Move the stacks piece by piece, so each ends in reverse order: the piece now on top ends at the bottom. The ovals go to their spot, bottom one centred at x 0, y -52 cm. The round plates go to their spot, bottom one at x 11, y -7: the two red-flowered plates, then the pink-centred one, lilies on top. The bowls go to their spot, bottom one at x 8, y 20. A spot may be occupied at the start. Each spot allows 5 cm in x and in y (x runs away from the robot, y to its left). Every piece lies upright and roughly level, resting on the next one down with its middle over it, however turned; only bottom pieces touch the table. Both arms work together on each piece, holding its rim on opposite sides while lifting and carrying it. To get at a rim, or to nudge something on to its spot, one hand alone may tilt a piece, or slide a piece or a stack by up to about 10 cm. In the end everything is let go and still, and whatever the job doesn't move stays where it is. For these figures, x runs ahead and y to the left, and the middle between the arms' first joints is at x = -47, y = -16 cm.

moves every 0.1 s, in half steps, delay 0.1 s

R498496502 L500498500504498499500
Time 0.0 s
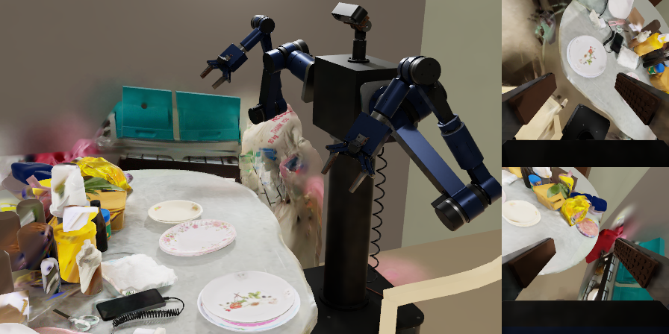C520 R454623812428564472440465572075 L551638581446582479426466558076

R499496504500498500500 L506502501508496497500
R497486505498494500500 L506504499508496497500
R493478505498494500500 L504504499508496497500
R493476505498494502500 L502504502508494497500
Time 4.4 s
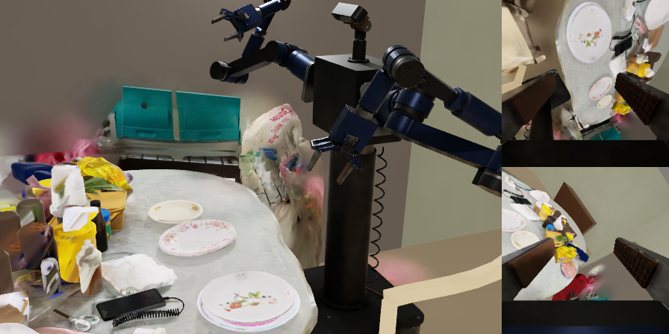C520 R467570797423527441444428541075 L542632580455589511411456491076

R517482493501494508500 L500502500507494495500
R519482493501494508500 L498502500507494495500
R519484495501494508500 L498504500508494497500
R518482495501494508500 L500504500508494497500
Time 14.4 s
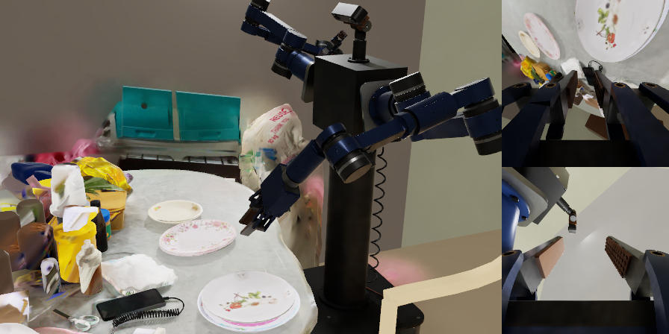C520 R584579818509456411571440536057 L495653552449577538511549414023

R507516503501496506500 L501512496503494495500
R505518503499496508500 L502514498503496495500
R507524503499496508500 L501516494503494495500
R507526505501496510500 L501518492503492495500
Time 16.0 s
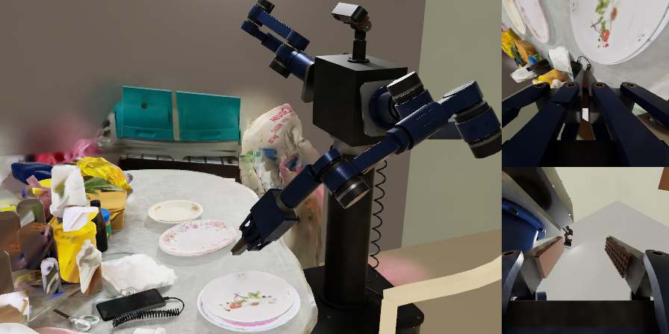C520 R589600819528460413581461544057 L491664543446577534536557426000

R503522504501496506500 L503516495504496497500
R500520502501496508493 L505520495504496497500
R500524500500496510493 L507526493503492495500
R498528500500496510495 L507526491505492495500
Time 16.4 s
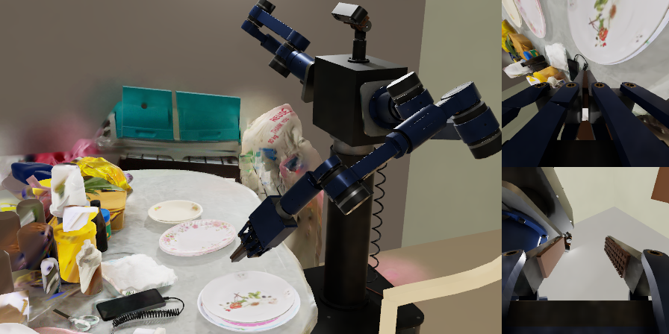C520 R590605819533462414582467546053 L491667541445577533541559430000

R498528500501496508500 L507526491506494497500
R498528500501498508500 L507528491503492495500
R498528502500498510500 L507528493503492495500
R500526502500496510500 L505526493504494497500
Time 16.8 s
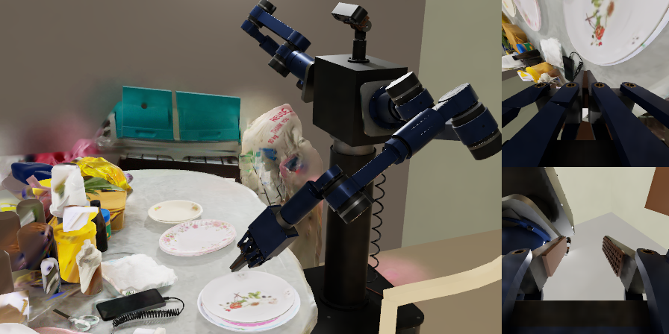C520 R589611818537464415584473548050 L490672539445577531547560435000

R500522500501496508500 L507524493504494497500
R496522501501496508500 L507524493503494495500
R492526499501496508500 L507524493505492495500
R492528499501496508500 L505526493505492495500
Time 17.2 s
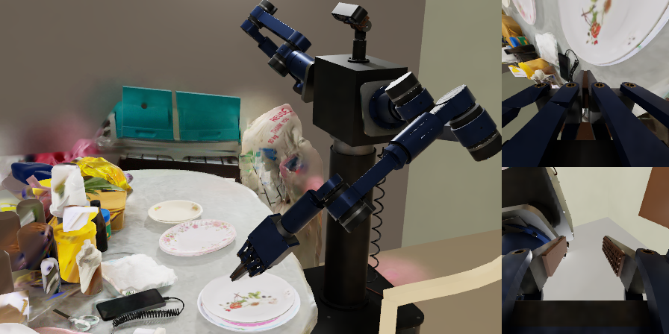C520 R589617818542466416584479550050 L490676536444577530551561439000

R492526499500498510500 L507528491503492495500
R492526499500498510500 L507526491504492497500
R492526499501496510500 L507526493504494497500
R492526499501496510500 L507526493503494495500
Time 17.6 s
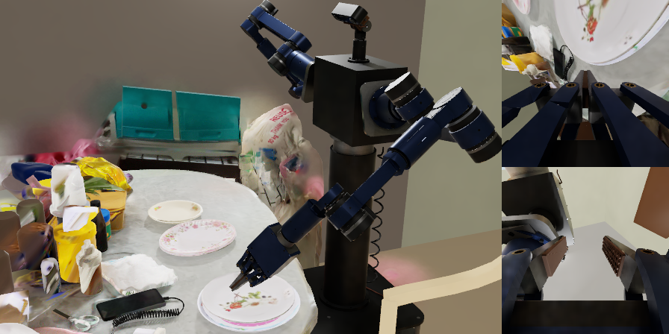C520 R587622817545469417585486551050 L490681533444578528556561445000

R494522501501496508500 L505524493503494495500
R490522500501496508500 L505524493504494497500
R487524496501498508500 L507524493506492497500
R485524496501498510495 L507524493505492495500
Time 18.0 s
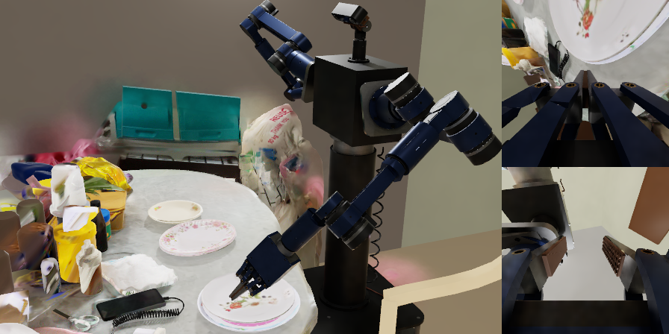C520 R585628817549472418584491553050 L490685531443578527561562450000

R485522496500496510500 L505524493503492495500
R485522496500496510500 L505526493504492497500
R485524496501498510500 L507526493506492497500
R486524498501498510500 L507526493505492495500
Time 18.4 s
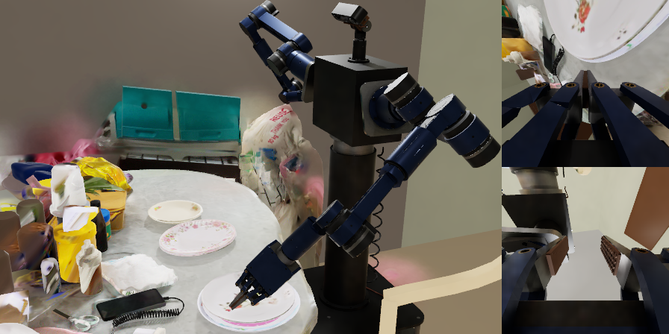C520 R582632815553475419584498555045 L490690529443578525565562456000

R488520498501498508500 L507522495503494495500
R485518496501498508500 L506520497504494497500
R483518494501498510500 L506520497504494497500
R481518493501498510500 L506520497503494495500
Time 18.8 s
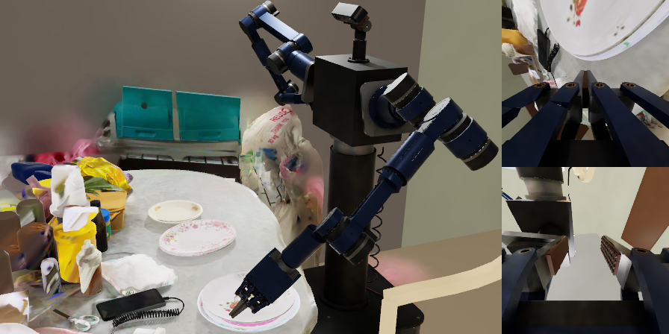C520 R579637814555479419583503556045 L490694527443578524569562462000

R481518493501498510500 L506520497503494495500
R481518493500498510500 L504520497504494497500
R481518493500498510500 L504520497504492497500
R481518493501498510500 L506518499506492497500
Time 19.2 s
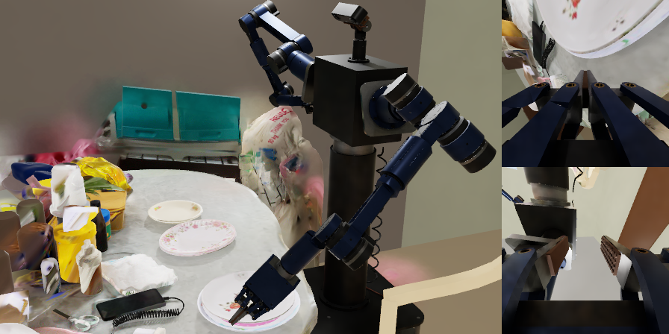C520 R575640811558482420582510557045 L490697525443579522572561468000

R483516494501498508500 L506516499504494497500
R485514494501498508495 L502520502
R485512494501498508495 L501522506
R485510494501498506500 L501522508
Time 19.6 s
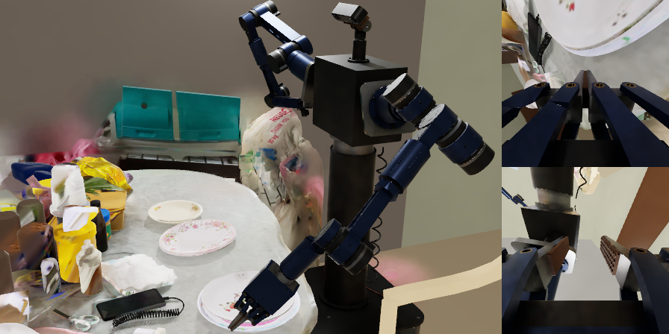C520 R572644809560486421580516558043 L489700524443579521574561472000

R487510496501500506500 L501520506
R489508496 L501518506
R489508496501498504500 L501516506
R491508497 L501514506
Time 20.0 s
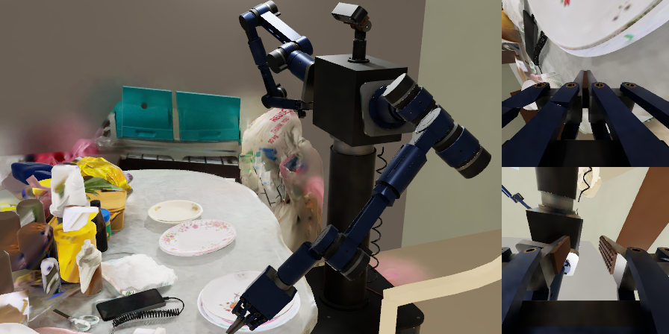C520 R569645808560488421579519558041 L488704525443579521574561472000

R492506499501500504500 L503514506
R491506497 L503512506
R494506499501500504500 L503512508
R494504499 L503510506
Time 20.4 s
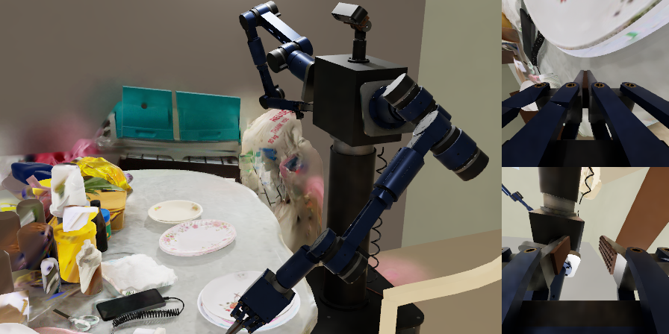C520 R567647807561489422579521558041 L487706525443579521574561472000

R494504499502500502500 L505510505
R496504501503500504500 L505510505
R496504501 L503508504
R496504501 L503508504
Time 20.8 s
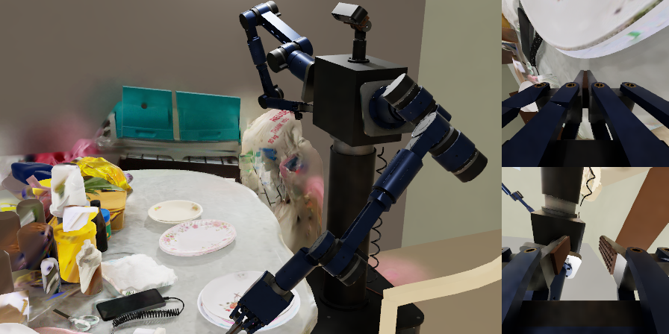C520 R566647806561491422578523558041 L487707525443579521574561472000

R496502501500498502500 L505508505
R496502501 L505508505
R496504501 L505508505
R496504501 L505506503
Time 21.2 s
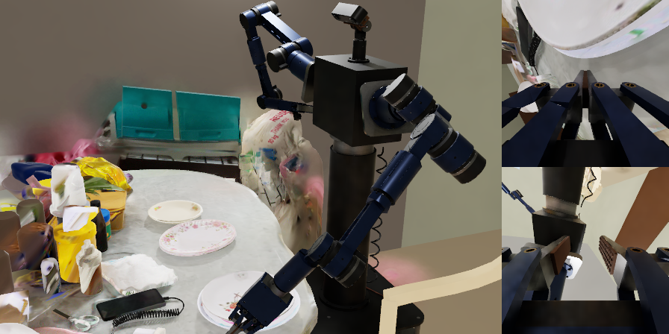C520 R565648805562491422577524559041 L486708526443579521574561472000

R496504501502500502500 L505506503
R496502501 L505508505
R496502503 L505508505
R496504503500500502500 L505508505
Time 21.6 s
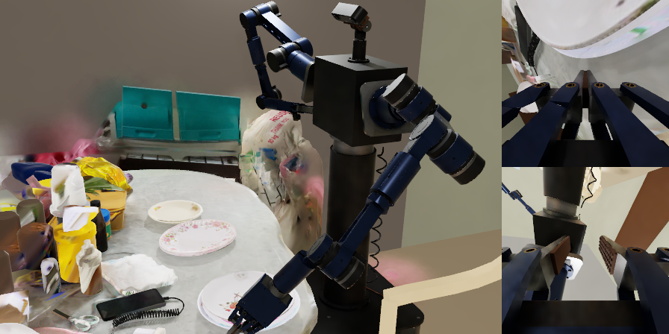C520 R565648805562492422577525559041 L486709526443579521574561472000

R496504501 L505506503
R496504501 L505506503
L507506505
L507504505
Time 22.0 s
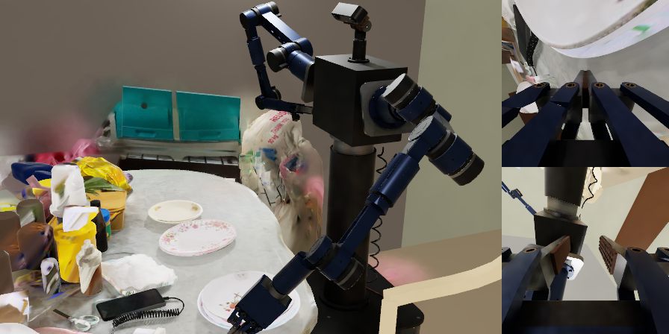C520 R564649804562492422577526559041 L486710526443579521574561472000

L507504503
L507502503
L504502501
hold
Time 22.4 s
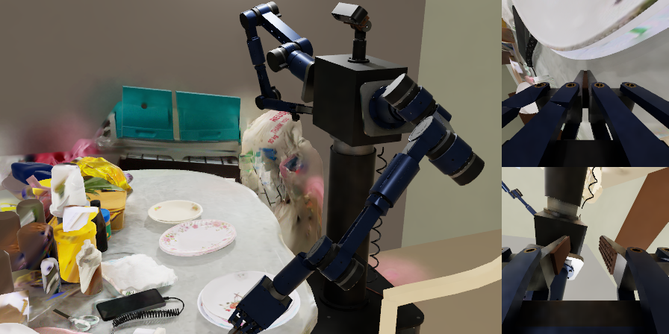C520 R564649804562492422577526559041 L486710526443579521574561472000

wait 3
R493504493499500506500 L500500502
R484508486497500509500 L501500504
R479510483497498509500 L501500504
R479512483497498509500 L501500504
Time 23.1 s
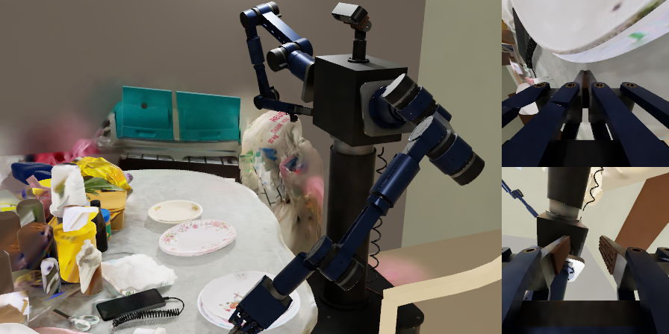C520 R562650803563494422576529559041 L486710527443579522574561472000

R480510485498500510500 L501500504
R480510485498500510500 L501500504
R479512483497498509500 L501500504
R480510485497498509500 L501500504
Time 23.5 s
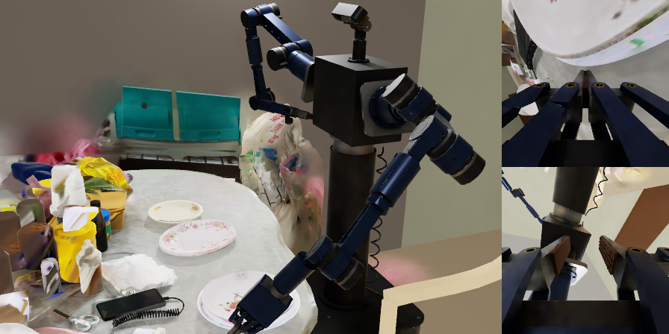C520 R557653800564497423573535559041 L486710528443579522574561472000

R480508485497500509495 L501500504
R479510483499500508495 L501500506
R479510483499498508500 L501500506
R479508483497498509500 L503498506
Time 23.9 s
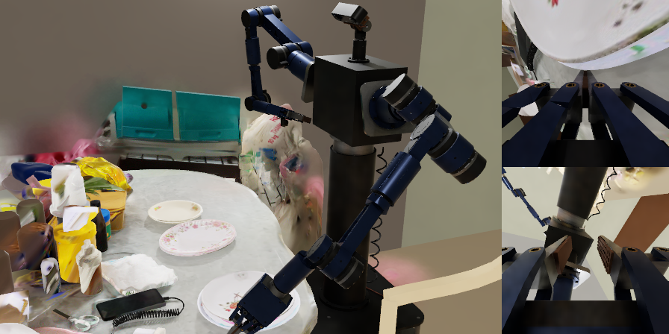C520 R553655796564500423570540559036 L486710529443579522574561472000

R479508483498498510500 L503498506
R479510483498498510500 L501500506
R479510483497500509500 L501500506
R480508485497500509500 L503500506
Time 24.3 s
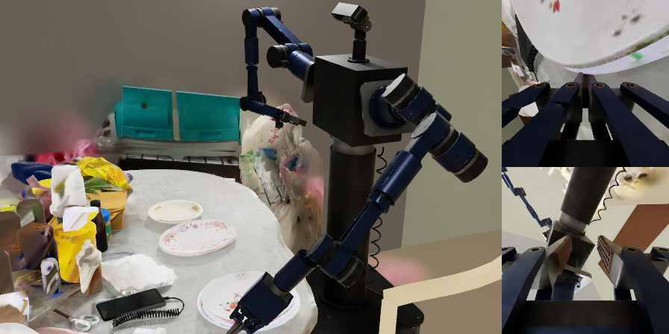C520 R549657793565503424567545559036 L487710530443579522574561472000

R480508485497498509500 L503500506
R478508485497498509500 L503500506
R477508483498500510500 L501500506
R477508483500500510500 L501500508
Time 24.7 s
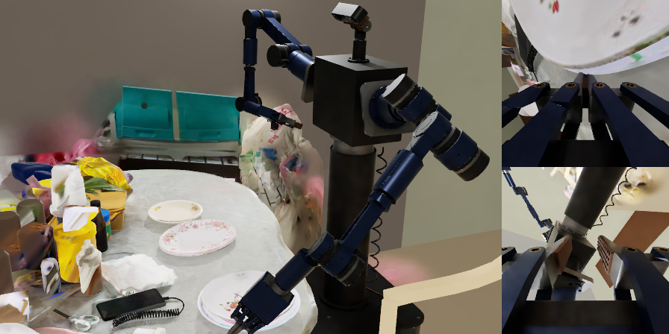C520 R544659789565506424563551559036 L487710530443579521574561472000

R478508485499498508500 L501500508
R478508485497498509500 L503500506
R479508483498500510500 L503500506
R480508485500500510500 L503500506
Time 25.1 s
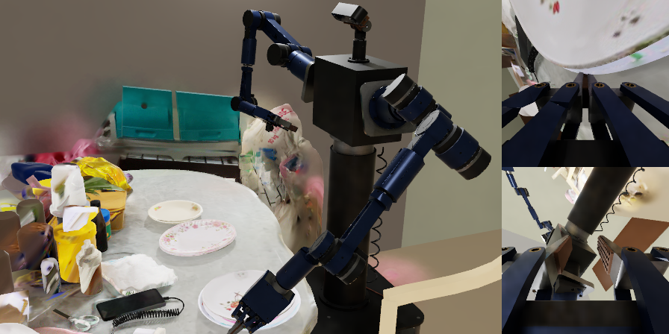C520 R540661786565510425559555559036 L488710531443579521574561472000

R478506485500500510495 L503500506
R478506485498500510495 L501500506
R478506485497498509500 L501500508
R477506483499498508500 L503500508
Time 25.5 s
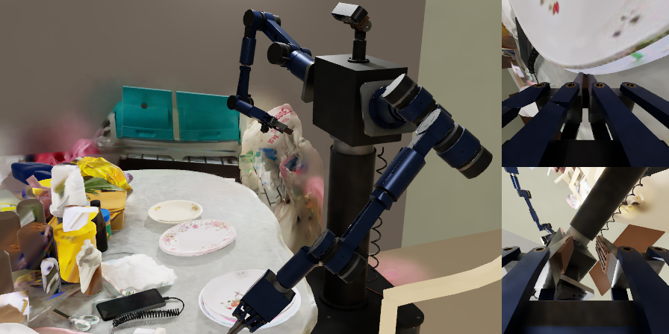C520 R535662783564514425555560558032 L488710533443579521574561472000

R477506483500500510500 L503500506
R478506485498500510500 L501500506
R478506485498498510500 L501500508
R478506485500498510500 L503500508
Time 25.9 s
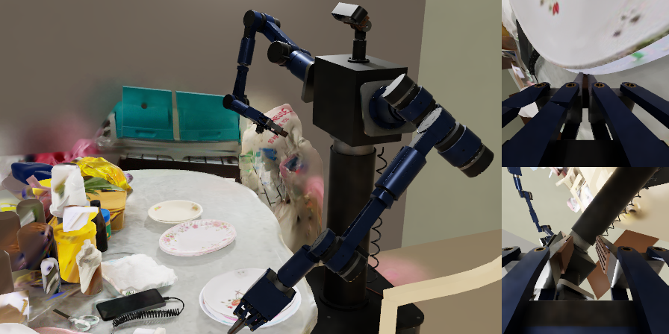C520 R530663780563518425550564558032 L489710534443579521574561472000

R477506483500500510500 L503498506
R477504483498500510500 L503500506
R479504483498498510500 L501500506
R479504483500498510500 L501500506
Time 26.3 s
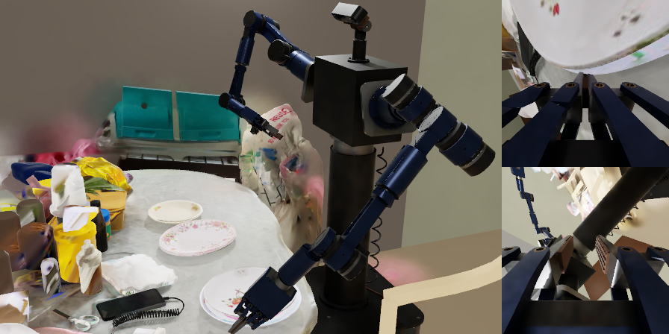C520 R525665776562522425545568558032 L489710535443579521574561472000

R477504483499500508500 L503500506
R477504483498500510500 L503500506
R477504483498498510500 L503500508
R480504485499498508500 L503500506
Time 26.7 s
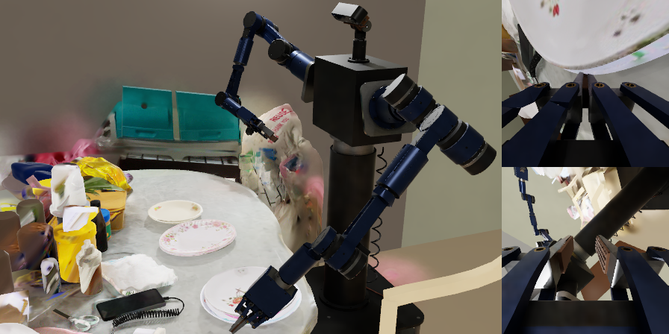C520 R521666773561526425540572557032 L489710536443579521574561472000

R479504483500500510495 L501500506
R479504483500500510495 L501500506
R479504483500498510500 L503500508
R479502481498498510500 L503500508
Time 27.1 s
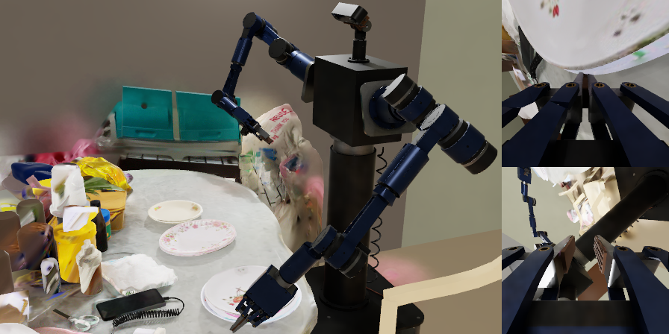C520 R516667769559530425534574557027 L490710537443579521574561472000

R477502481498498510500 L501500508
R477504483500500510500 L501500506
R479504483500500510500 L503500508
R482502485499498508500 L503500506
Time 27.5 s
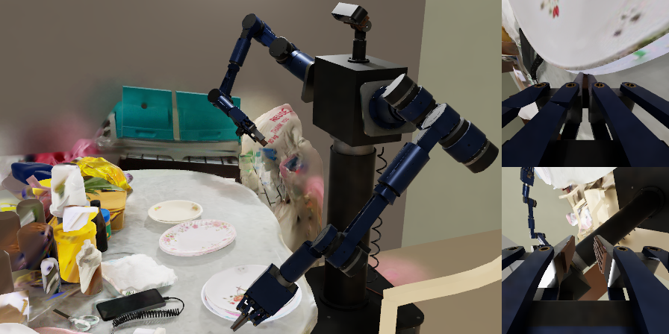C520 R511668766557534425528577557027 L490710539443579521574561472000

R481502483499498508500 L503500506
R479502483498500510500 L503500506
R479502483498500510500 L501500508
R479502481500500510500 L501500508
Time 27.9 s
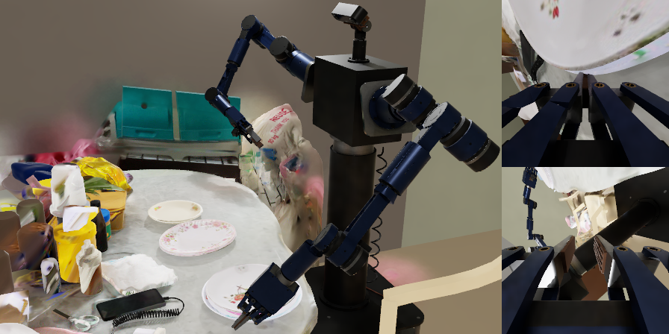C520 R507668762555537425523579556027 L491710540443579521574561472000

R477502481500498510500 L503500506
R477502483500498510500 L503500506
R479502481500500510500 L503500506
R481502483499500508500 L501500506
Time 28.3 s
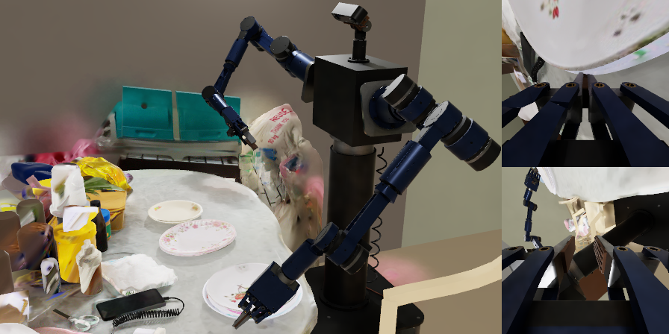C520 R502669758552541425516581556027 L491710541443579521574561472000

R479502483497500509495 L503500508
R477502481497500509495 L503500508
R479500483499500508500 L501500506
R479500483500500510500 L503500506
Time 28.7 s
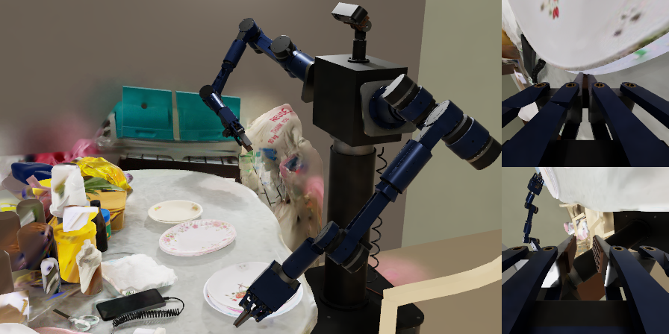C520 R498670755550544425511583555023 L492710542443579521574561472000

R479502481500500510500 L503500508
R479502481499500508500 L503500506
R479502483499498508500 L503500506
R479500483500500510500 L501500506
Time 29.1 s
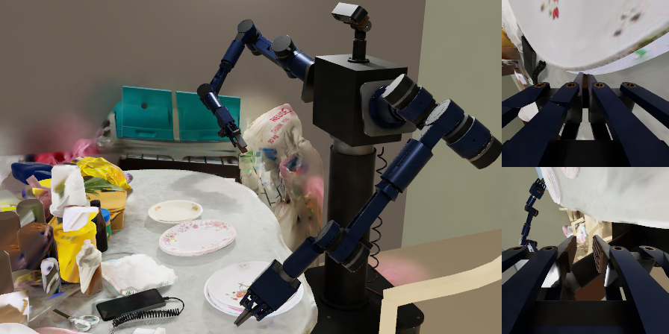C520 R493670751546547425506583555023 L492710544443579521574561472000

R485502482499502506500 L504500514
R491506483 L507500521
R495510481498502500500 L507500519
R492510477 L504500512
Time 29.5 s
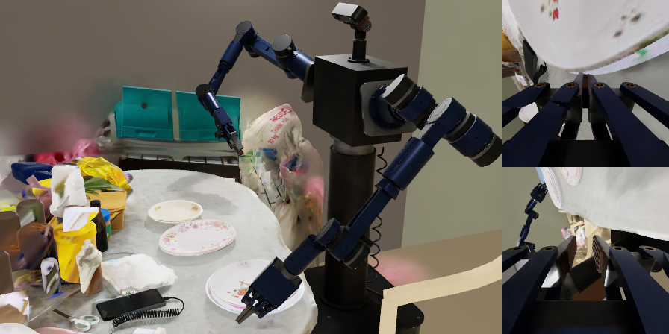C520 R490671747544548424503584555023 L493710547443579521574561472000

R492510475498502502500 L503500508
R492512475 L503500510
R494512477498502500500 L503500510
R494510475496504501500 L503500508
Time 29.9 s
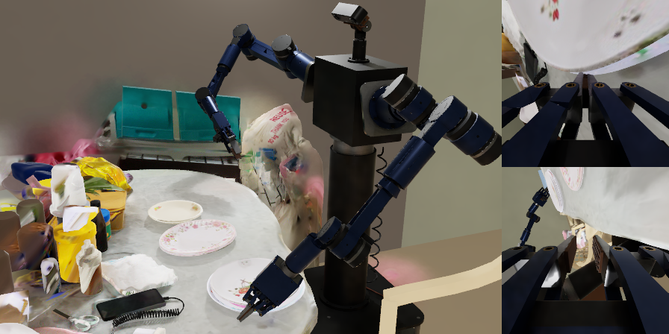C520 R488674742542548423503584554023 L494710548443579521574561472000

R492510475 L501500504
R492512477498502502500 L501500504
R492512475
R494510475498504502500
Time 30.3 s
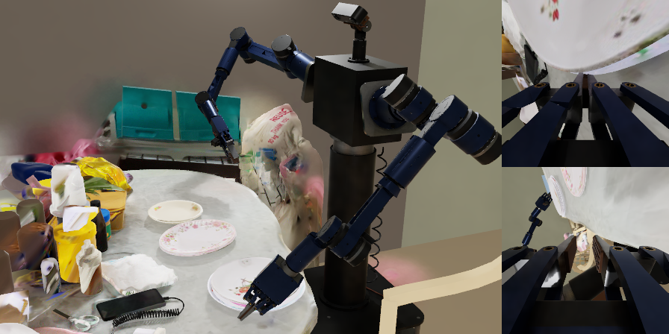C520 R486676737540547421503585552023 L494710549443579521574561472000

R492510475 L498500502
R494510477498502500500
R492512475498504500500 L500500502
R492510475498504500500 L500498500
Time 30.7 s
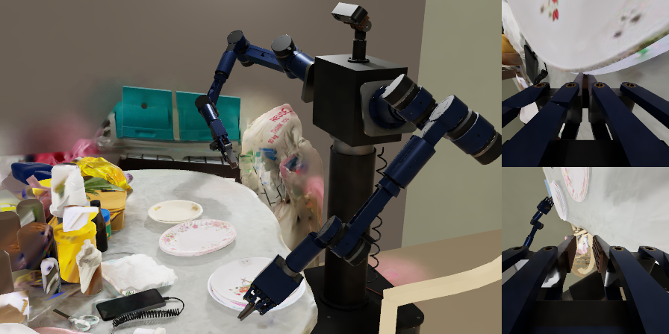C520 R484678732537546419504586551023 L494710550443579521574561472000

R492510475498502502500 L500498498
R494512475498502502500 L500498498
R494512475 L502498498
R492510477498502500500 L501498496
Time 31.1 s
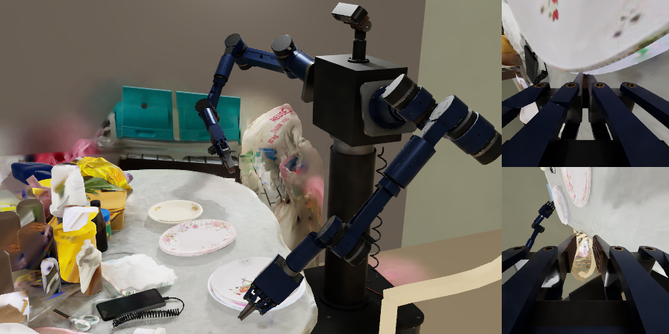C520 R482681727534546418504586550023 L494710550443579521574561472000

R492510475496504503500 L501490494
R494512475 L501480492
R494512477498502500500 L500474490
R492510475 L500474490
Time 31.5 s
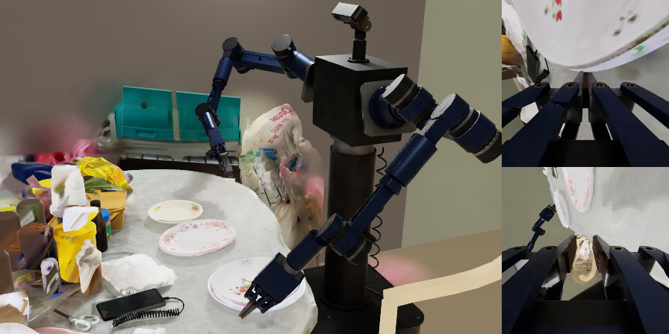C520 R480683722532545417504587548023 L495708549443579521574561472000

R492510475498502500500 L501476492
R492512475498504502500 L501476492
R492512477 L496476501500504500514
R494510475498502500500 L492478511500506500507
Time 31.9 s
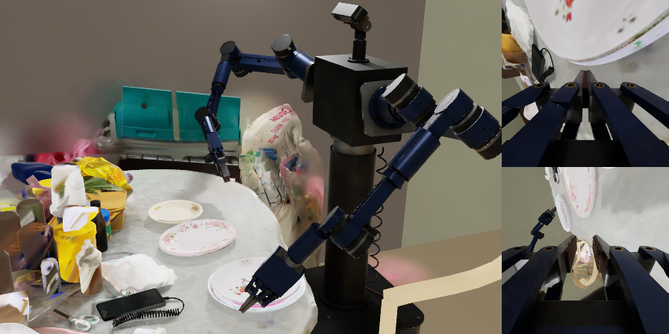C520 R478686716530544415504588548023 L495703548443579522574561472000

R492510475496502503500 L488480516500506502506
R494510475498502502500 L491480518500506502500
R494512475498504500500 L491480518500506502500
R494512475 L490480516500506502500
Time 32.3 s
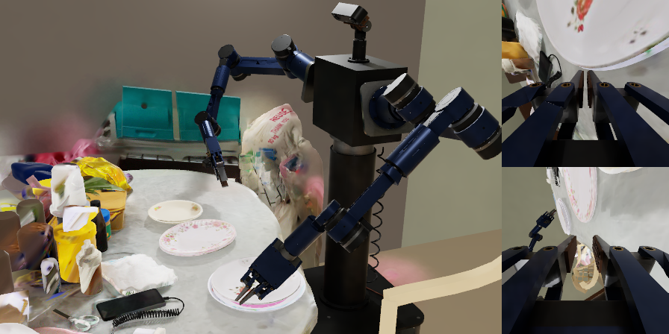C520 R476688711527543414504589546023 L493699551444579525572561468004

R492512477498502500500 L489486520500506502505
R492510475498502502500 L487490524501508504505
R492510475498504502500 L485492524503508504505
R494510475 L485494524502508502500
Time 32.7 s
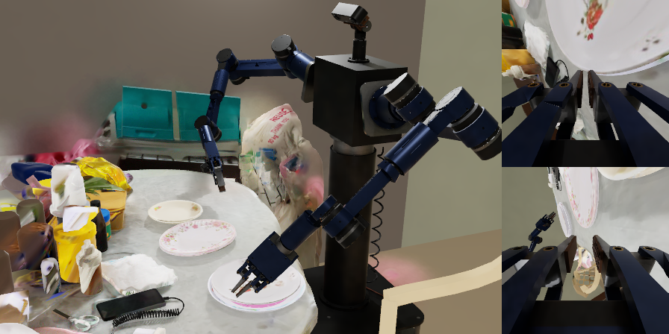C520 R474690706525543413504589545023 L491696556444578528569563465007

R494512475498504500500 L485494524500508502500
R492512475 L487494524500508502500
R494510475498502500500 L487496524500510502506
R492510475498502502500 L486498526501510504506
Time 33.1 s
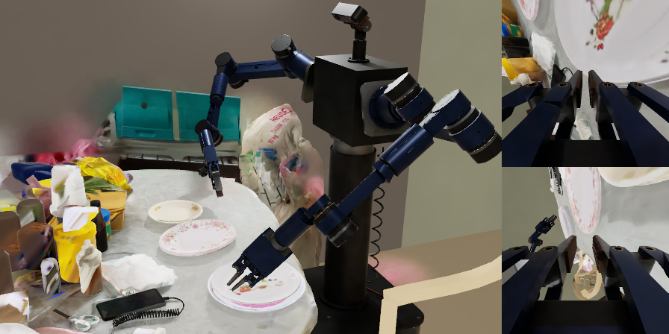C520 R473693701522542412504590544023 L488695561444577532566564462009

R492510475498504502500 L485498524501508504505
R494510475 L487498524500508502500
R494512475498502500500 L488498526500508502500
R492512475496504503500 L486500526502508502500
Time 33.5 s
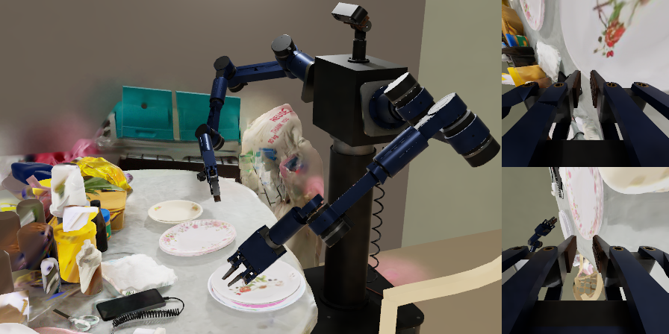C520 R470695695519541411504591542023 L485695567445575536562566457013

R494512477 L485500524502510502505
R499514478 L485500524500508502505
R499516478 L485498524500508502500
R499516478498502500500 L488498526501508504500
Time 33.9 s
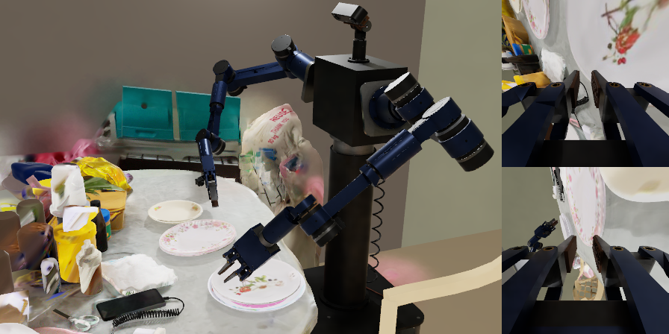C520 R469698691518540410504591541023 L482695572447574540559567454017

R498516476 L487498524501508504500
R499516478 L488500526500508502500
R500508488 L485500524500508502500
R501502496 L486500526502508502500
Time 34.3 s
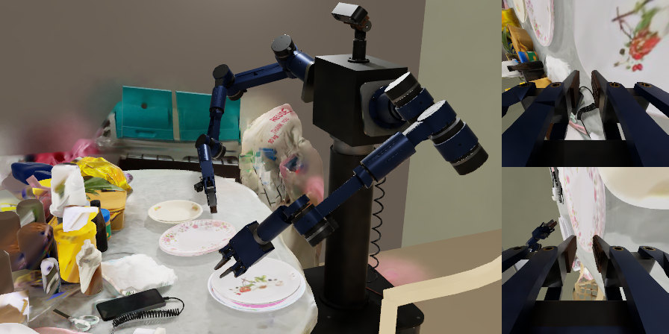C520 R468701687517539410504591540023 L480695577447573544554568451017

L488500526500508502500
L488498526500508502500
L485498524500508502500
L485500524501508504500
